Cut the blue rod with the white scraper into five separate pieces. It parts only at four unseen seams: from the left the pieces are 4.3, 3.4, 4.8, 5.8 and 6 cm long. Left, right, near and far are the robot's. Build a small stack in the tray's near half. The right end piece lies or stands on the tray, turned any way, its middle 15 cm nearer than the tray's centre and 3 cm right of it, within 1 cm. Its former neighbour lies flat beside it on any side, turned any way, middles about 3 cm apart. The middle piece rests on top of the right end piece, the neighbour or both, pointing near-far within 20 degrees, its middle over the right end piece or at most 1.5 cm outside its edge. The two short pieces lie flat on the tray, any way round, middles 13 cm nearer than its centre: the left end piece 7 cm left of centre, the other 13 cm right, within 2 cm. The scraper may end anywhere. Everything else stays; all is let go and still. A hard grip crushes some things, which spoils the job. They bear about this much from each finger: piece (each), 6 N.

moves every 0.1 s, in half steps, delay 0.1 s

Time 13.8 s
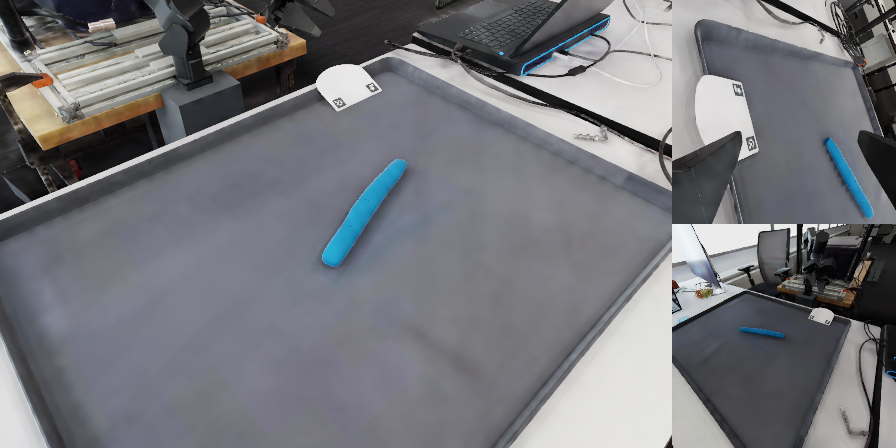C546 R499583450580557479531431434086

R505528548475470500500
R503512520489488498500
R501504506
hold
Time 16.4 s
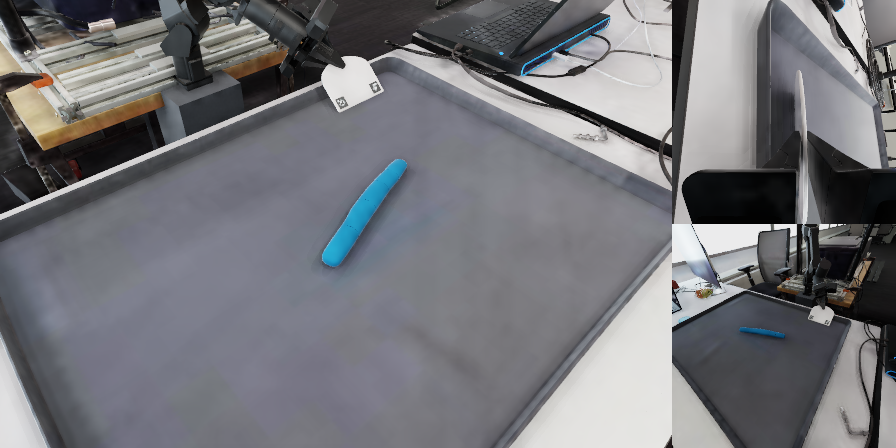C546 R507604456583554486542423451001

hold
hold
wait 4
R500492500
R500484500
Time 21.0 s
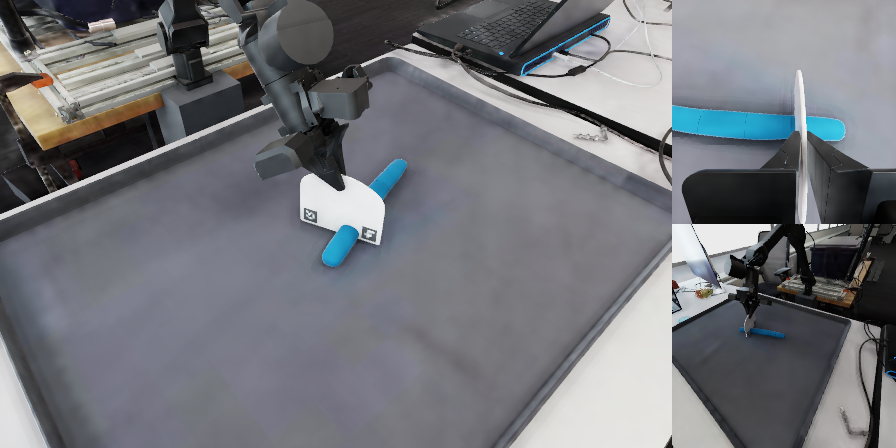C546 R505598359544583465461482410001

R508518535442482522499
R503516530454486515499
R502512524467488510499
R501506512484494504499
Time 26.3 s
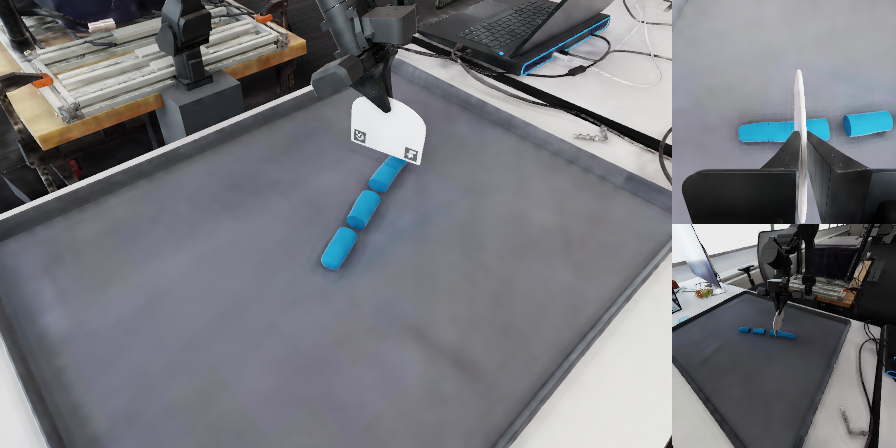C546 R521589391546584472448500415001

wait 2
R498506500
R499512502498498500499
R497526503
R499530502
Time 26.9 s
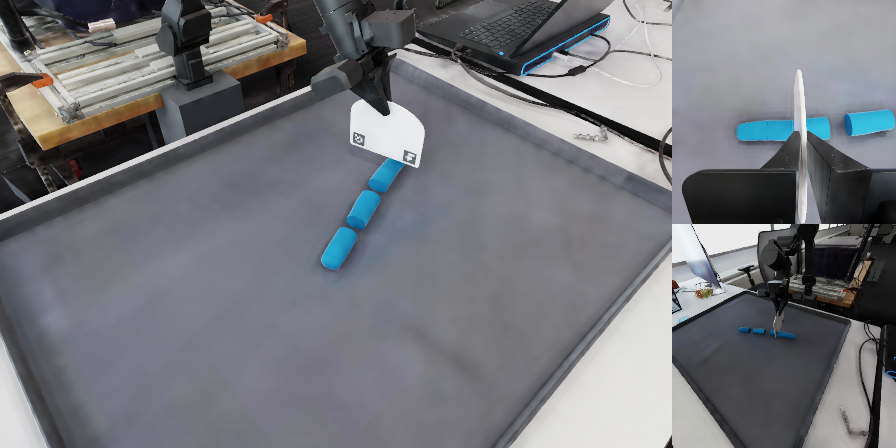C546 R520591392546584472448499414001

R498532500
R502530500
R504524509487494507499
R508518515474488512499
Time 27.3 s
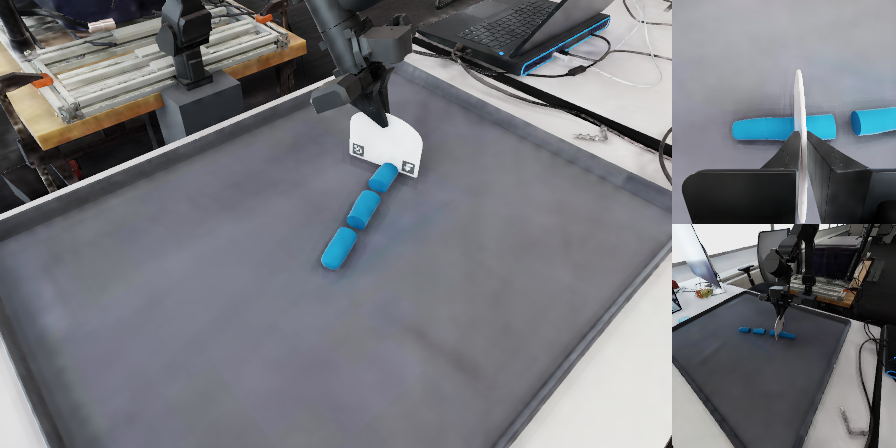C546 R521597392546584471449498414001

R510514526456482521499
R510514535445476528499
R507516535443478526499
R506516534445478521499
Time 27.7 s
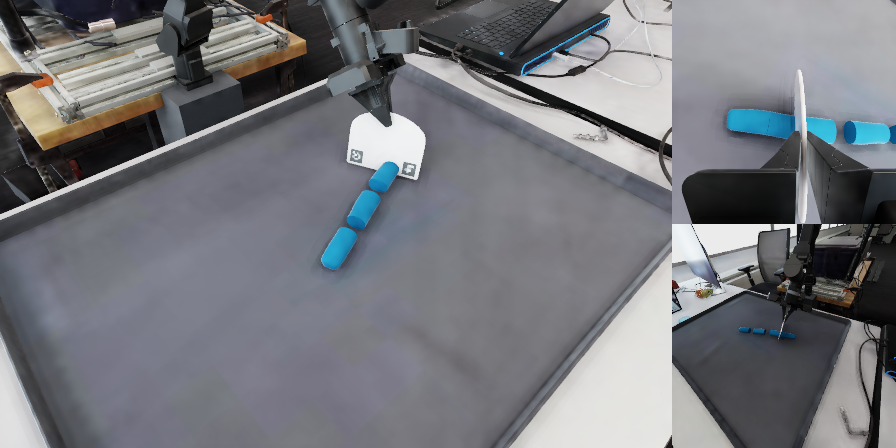C546 R523599397540578451465463414001

R501512522464486513499
R497508515480492509499
R503498505498500500499
R504500501510506498499
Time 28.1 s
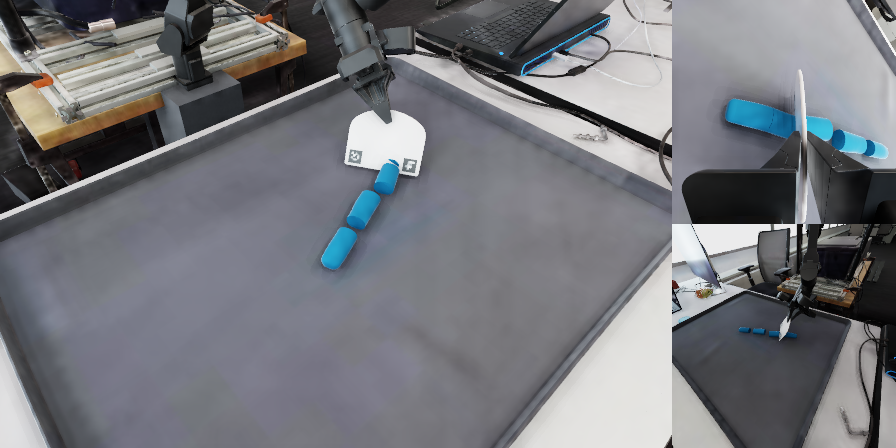C546 R523600401539569438477442421001

R510492498530518489499
R512488497545528481499
R512482497546528479499
R508484498540526480499
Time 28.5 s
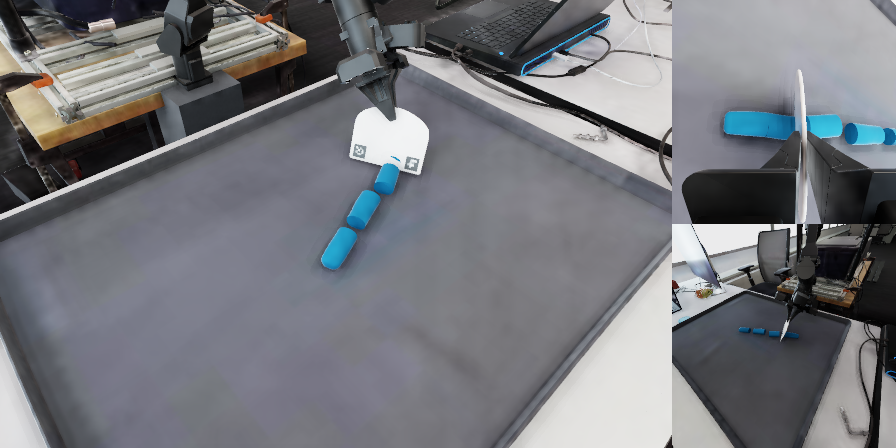C546 R525598401536577448461462416001

R504470499524514488499
R500458500511506493499
R504460507515500492499
R508466517523498486499
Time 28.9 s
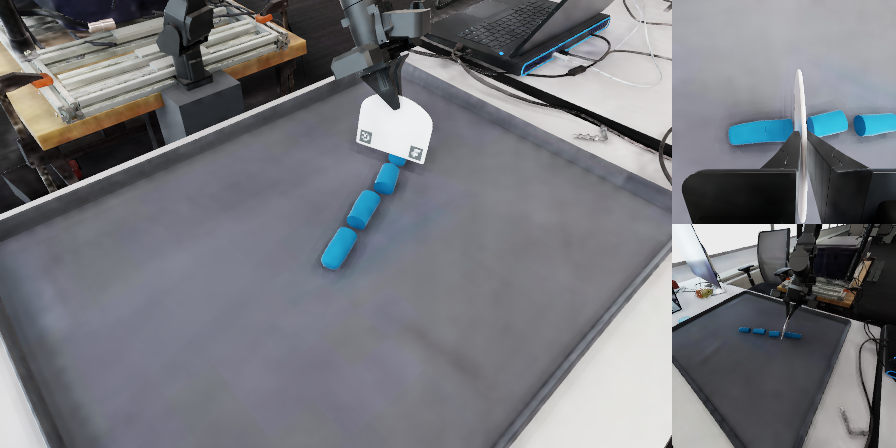C546 R525593400538582457450479416001

R511480522525498484499
R511492522523500486499
R507498511515500492499
R503500503
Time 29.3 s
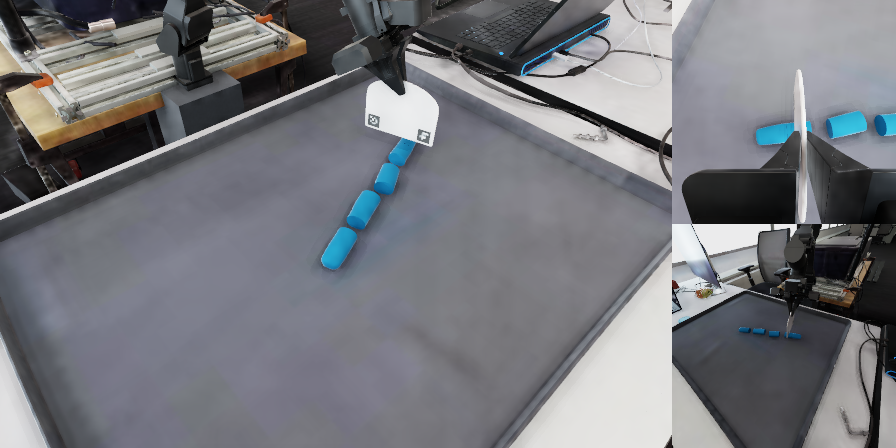C546 R527589404546584470449497414001

hold
hold
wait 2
R499504502498494500499
R497506503498488500499
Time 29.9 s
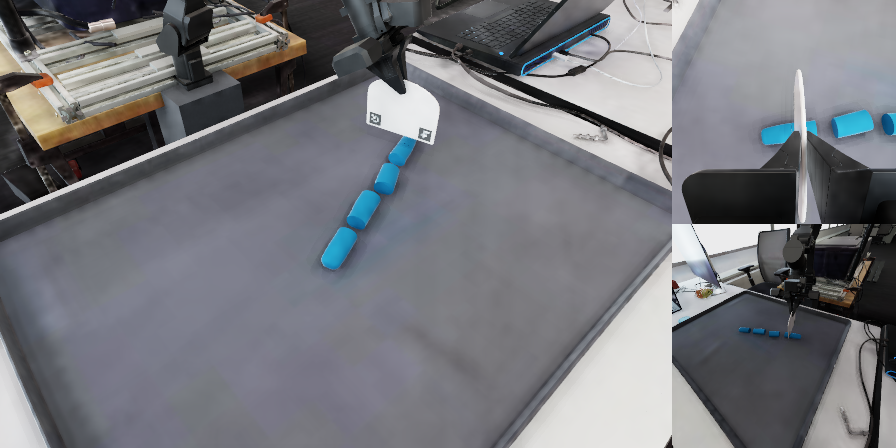C546 R527590404546584472449499414001

R497514505500486502499
R497520503500486500499
R498528500500492500499
R500532500
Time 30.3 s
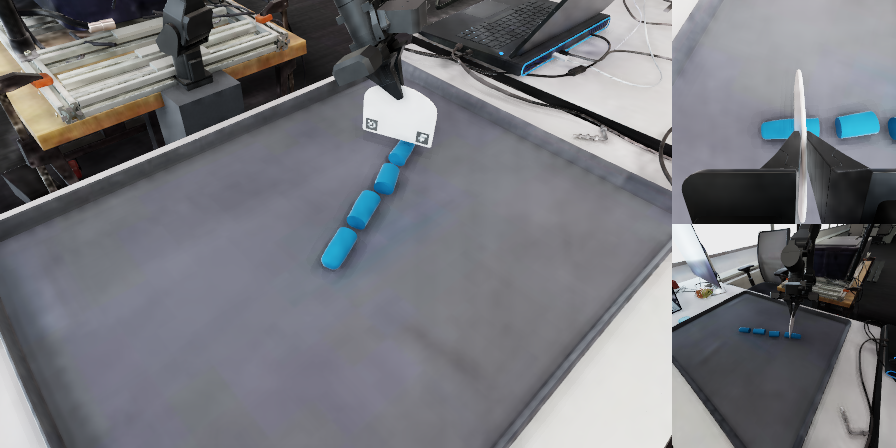C546 R527593405548584476457499410001

R500528502496498501499
R501524504495498503499
R505518513478488510499
R505510521464482515499
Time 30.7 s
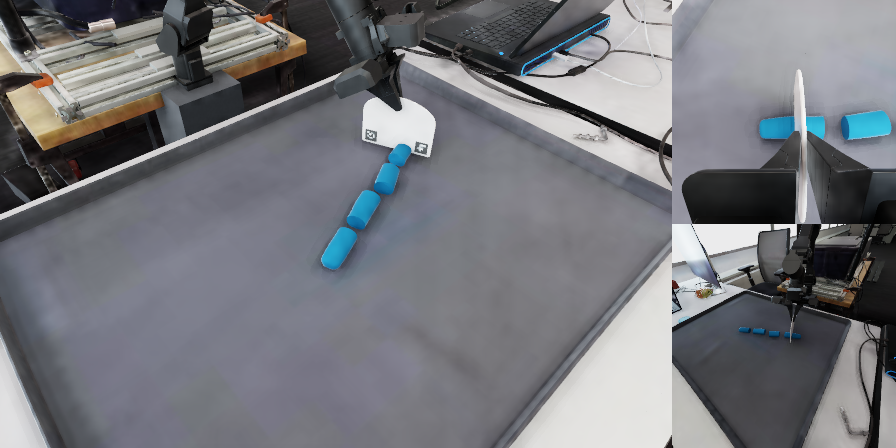C546 R527598406548584474460495409001

R506512532449474519499
R505514536441470518499
R500518535438470515499
R495520532441472512499
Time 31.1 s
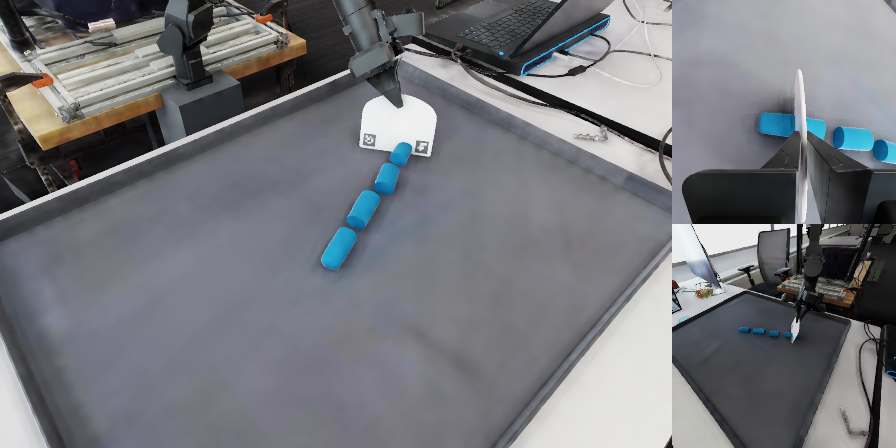C546 R529599412547574451484453413001

R493514522461480507499
R494508516477488506499
R501500504496498501499
R504500501506504499499
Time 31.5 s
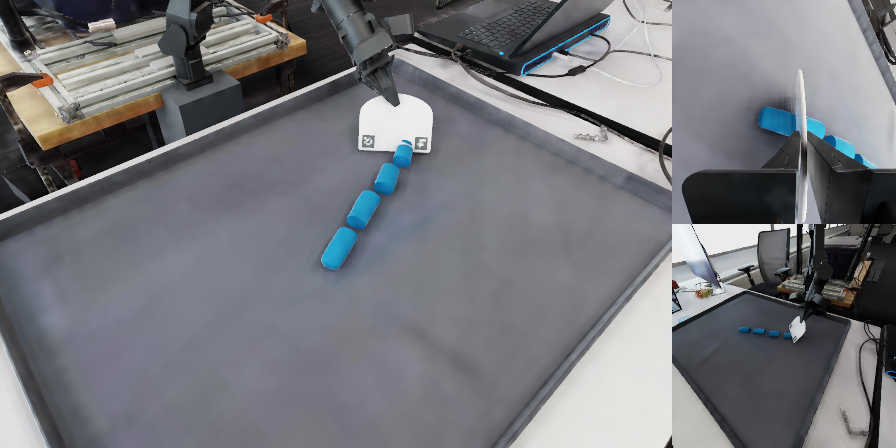C546 R528601416550565443494437423001

R512492497525518494499
R516488498541528490499
R516484496551536488499
R513486495552538485499
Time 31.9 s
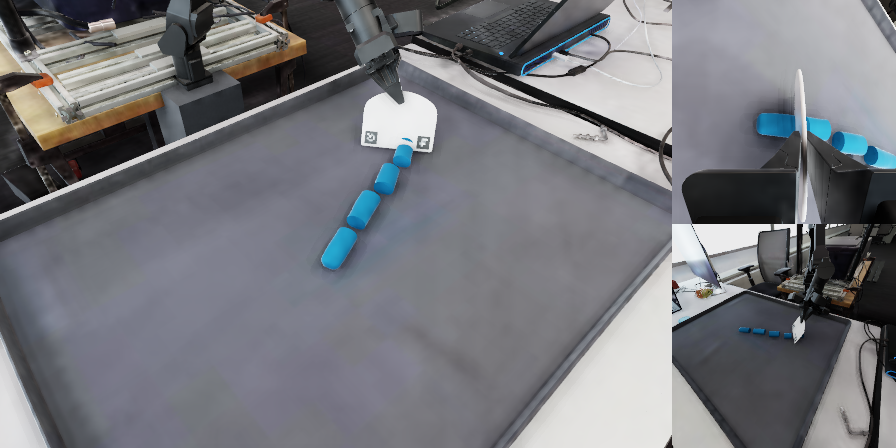C546 R530600415545574449480453414001

R507480494540530486499
R503476495528520489499
R498462492513510495499
R496452491
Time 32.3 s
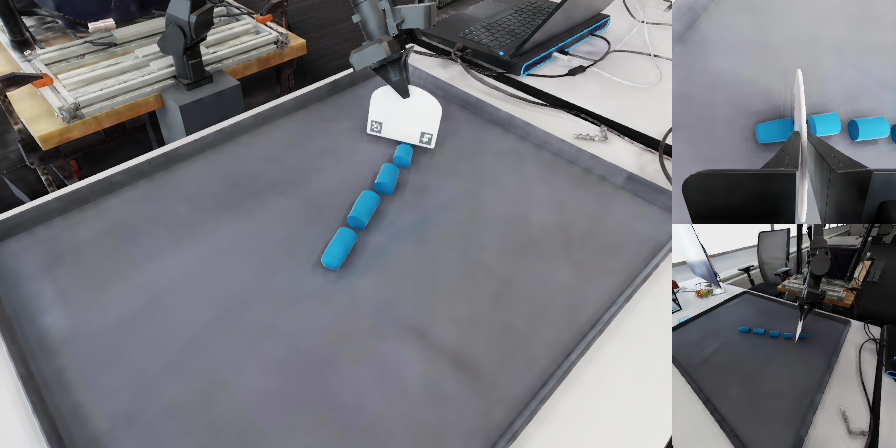C546 R531596414542582460460477411001

R494462493
R495472495
R498486499
R500494498
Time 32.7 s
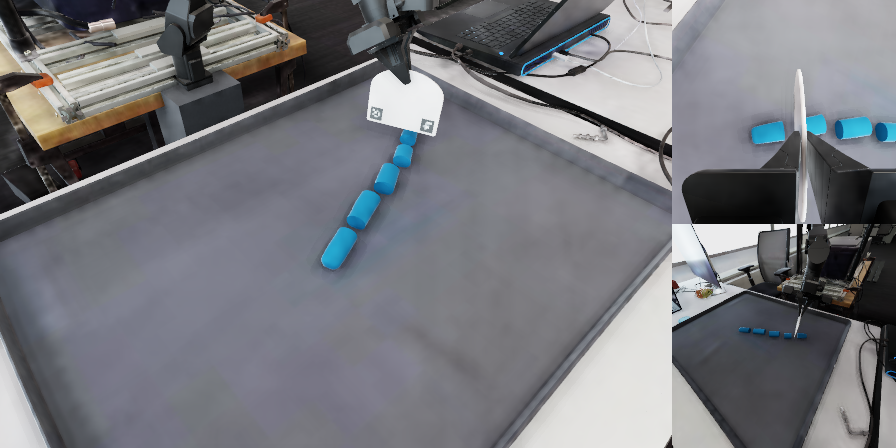C546 R530589412541582460458478412001

hold
hold
R515498492494492501499
R529498483488486501499
R561500465472474503499
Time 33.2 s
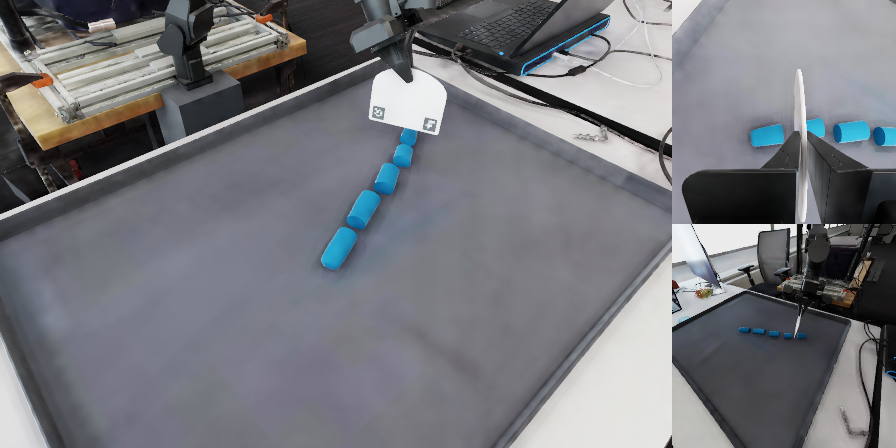C546 R532589411542581460461476411001

R584500449462466503499
R598504439452462505499
R602506438450462506499
R602516436449466508499
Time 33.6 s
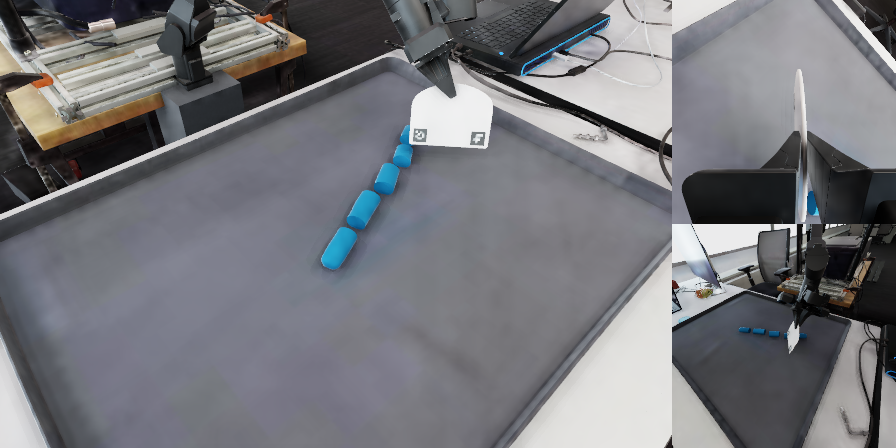C546 R549590402552571451484452414001

R602520438447468511499
R581532452457476508499
R559540463469484508499
R530542480484492504499
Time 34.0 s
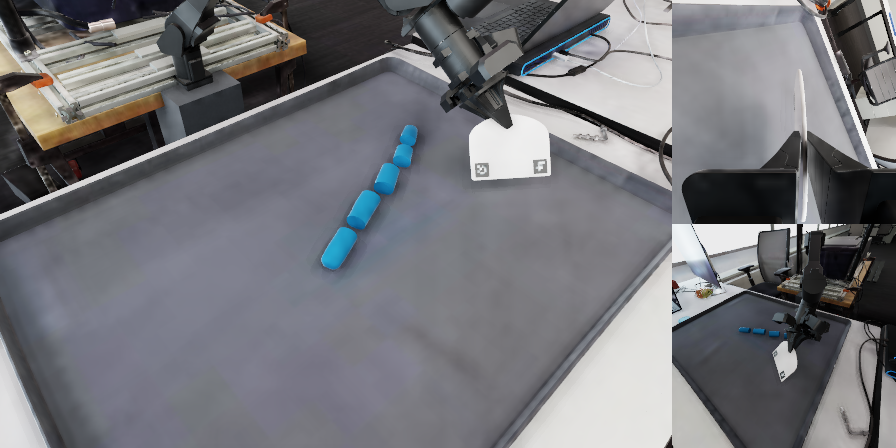C546 R569597391560557443506426433001

R512538491492498502499
R501526498
R500516498
R500506500500500500540
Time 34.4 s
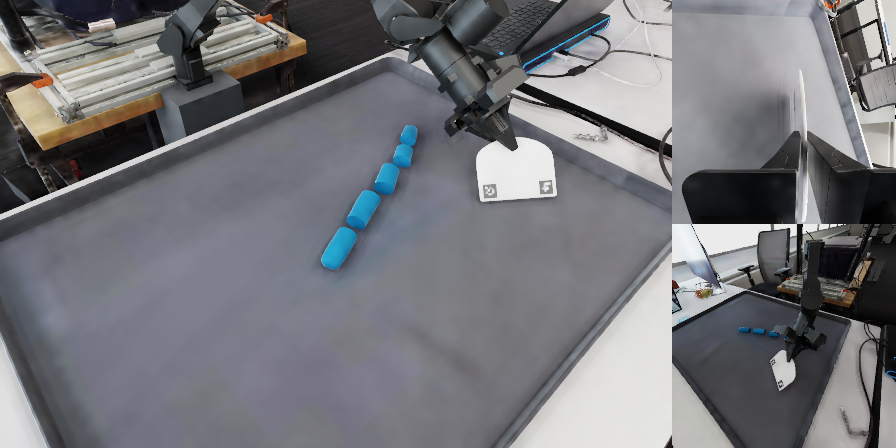C546 R570603390560555442508424435001

R500502500500500500540
R500502500500500500540
R500500500500500500540
R500500500500500500537
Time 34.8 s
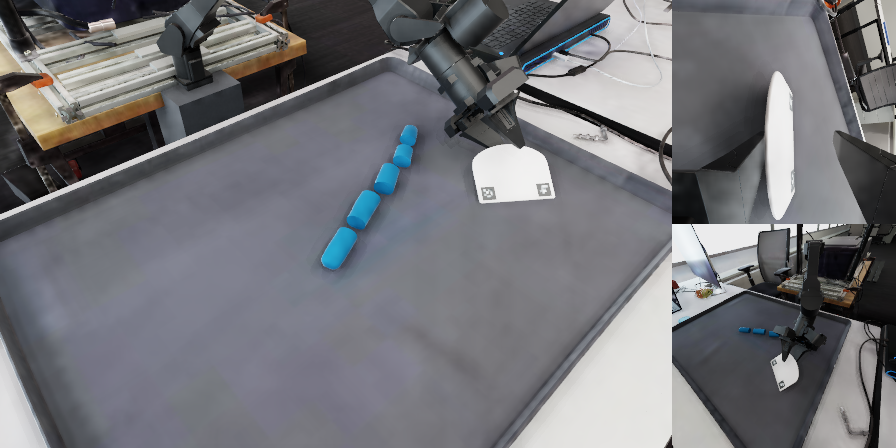C546 R570603390560555442507424436055

R500500500500500500524
hold
hold
hold
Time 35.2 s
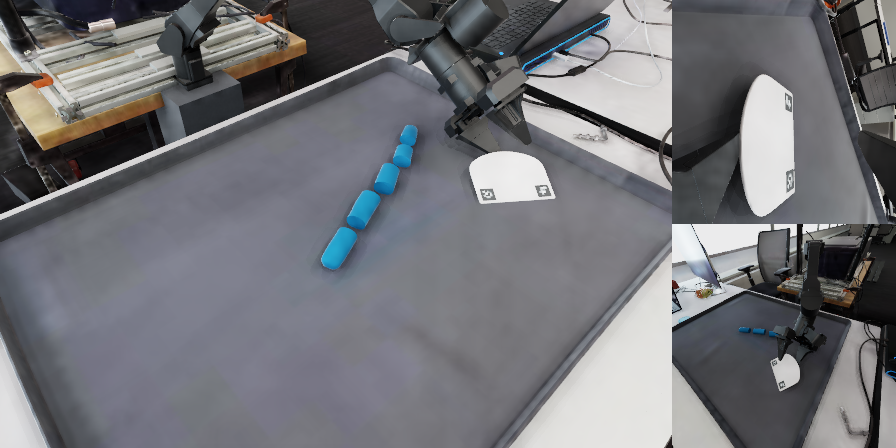C546 R570603390560555442507424436086

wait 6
R495496503
R492494508
R485478514
R480464519
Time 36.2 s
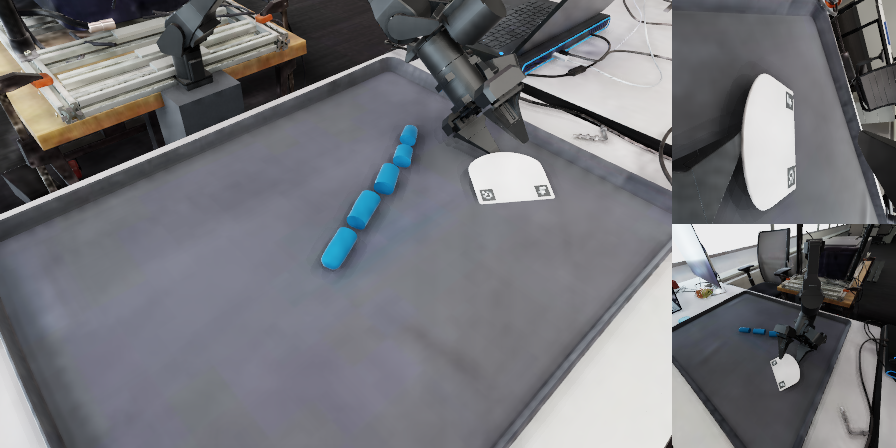C546 R569602391560555442508424436086

R472456521508502500500
R471456524515502501500
R453478536538510503471
R435506547557516507471
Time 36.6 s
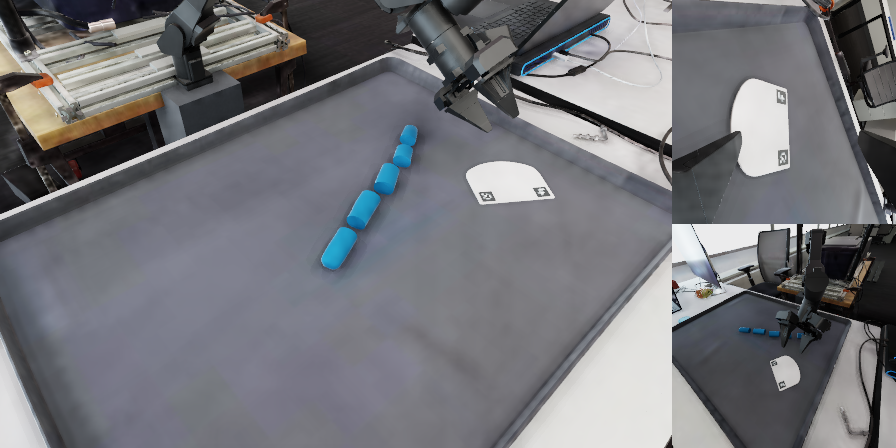C546 R562593396558561446506431428071

R419530557572526509486
R414542560575532513508
R414550562574540517500
R416552561573544520500
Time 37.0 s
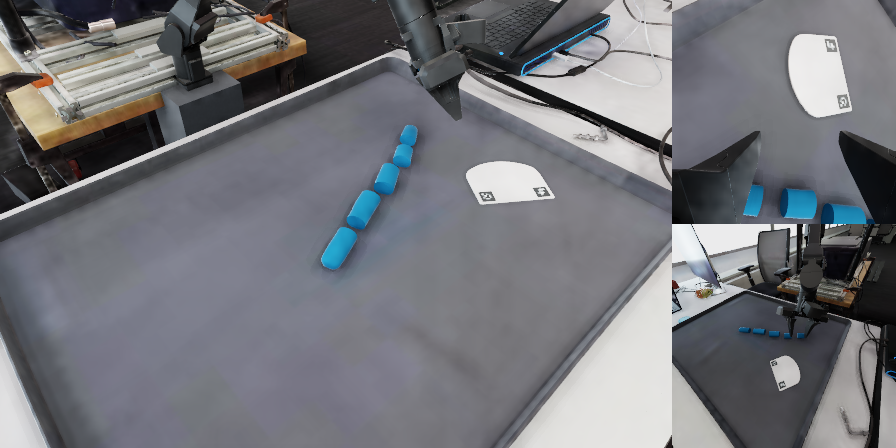C546 R547600406543585469493469405058

R439538546551534516500
R460524530534524512500
R481512515515512504500
R495504503504504501500
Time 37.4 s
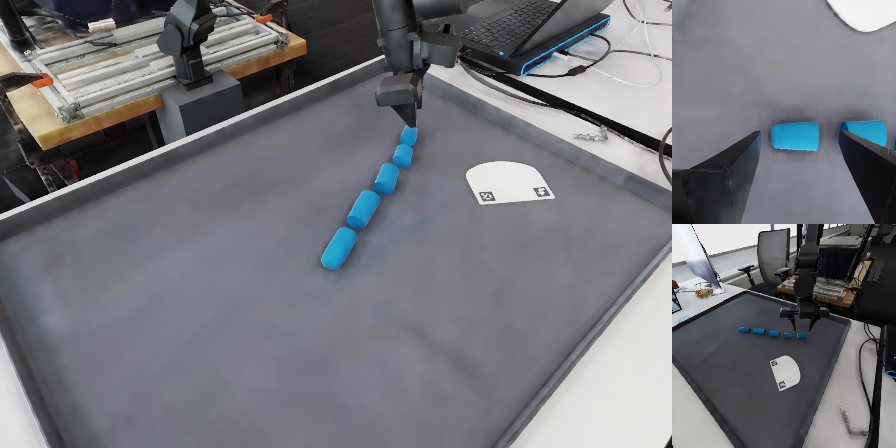C546 R535607414529595489472498404057

hold
hold
hold
hold
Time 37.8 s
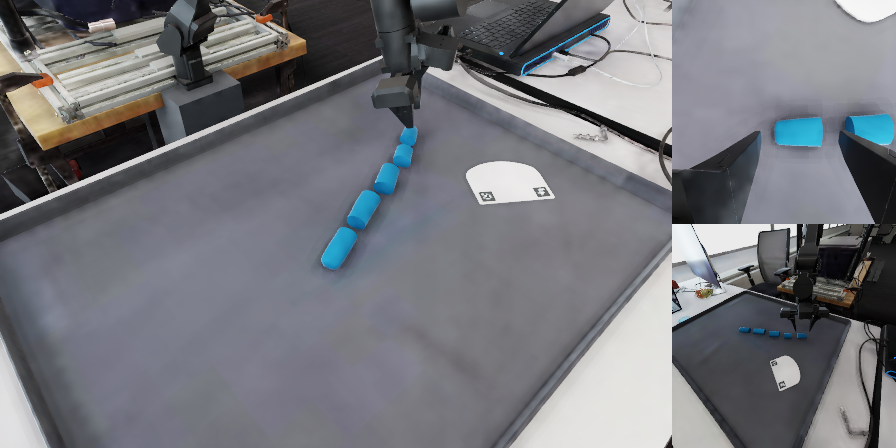C546 R535607414529595491471499404057

R500506500
R500512500
R502526500
R501534498500502500500
R500536498
R500530500
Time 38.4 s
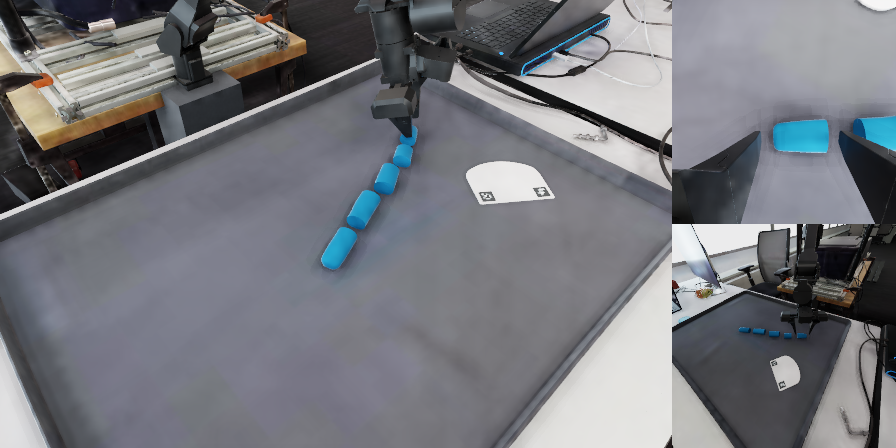C546 R535612414528595490471499404057

R502518500500500500482
R502510500500500500482
R500502498500500498495
hold
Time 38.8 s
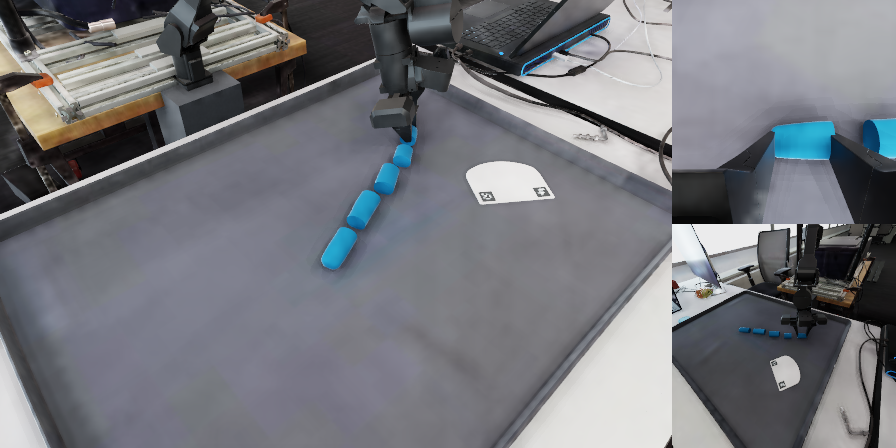C546 R535616414528595490471499404038

hold
hold
hold
R500490498
R500482500
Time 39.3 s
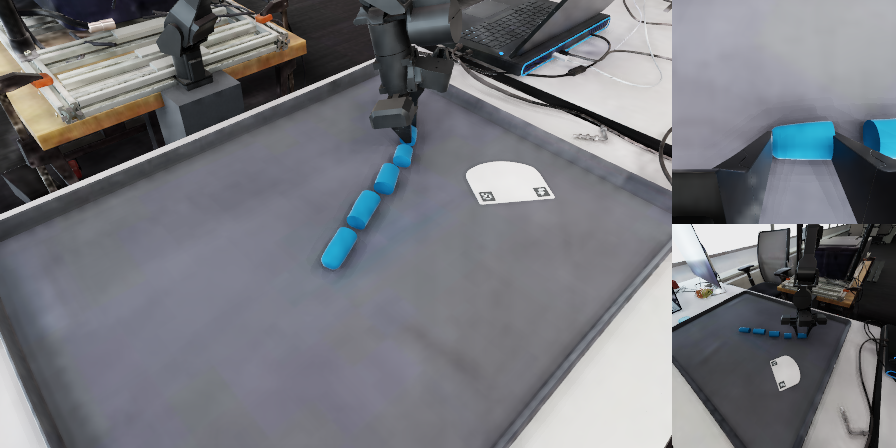C546 R535616414529595490471499404040

R493464496
R486450491
R456456472500500502500
R430468455
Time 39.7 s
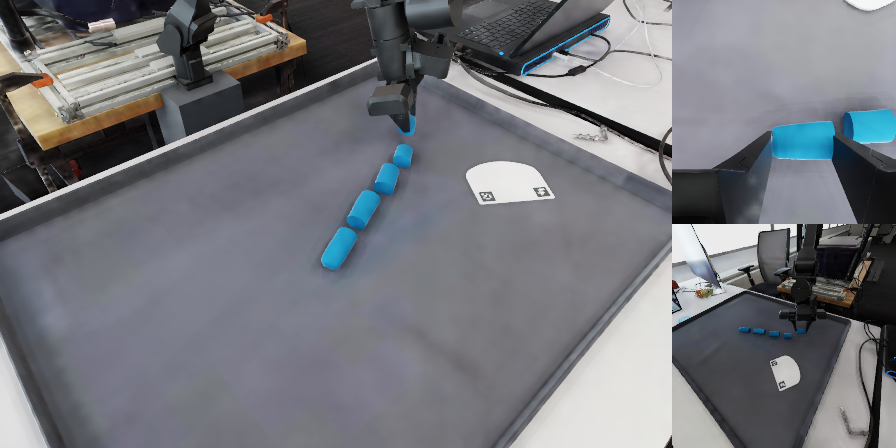C546 R532609413528595490470499405040

R405490439
R396504437499500502500
R396516437
R399520438
